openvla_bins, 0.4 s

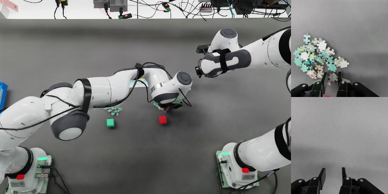R 342 -129 1087, -2 39 92, 99 -14 8, 35. L 128 68 1070, -9 42 90, 99 9 6, 25. Camera 1024, 2 -40 -92

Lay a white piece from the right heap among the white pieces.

128 128 128 128 128 128 101 129 128 128 128 128 128 45
